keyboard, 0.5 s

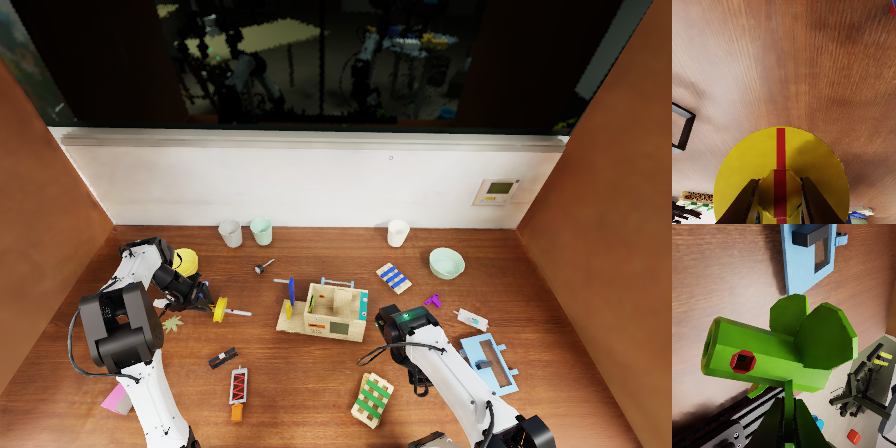R 275 724 221, 68 73 -2, 73 -68 -2, 3. L -338 791 419, 53 85 -6, 2 6 100, 18. Camera 886, 2 73 69, 100 -3 0

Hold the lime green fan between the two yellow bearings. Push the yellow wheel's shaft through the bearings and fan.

R> a52 r19 w24 i3 q3 j3 x3 L> d35 f11 w16 i6 e3 l5 x14
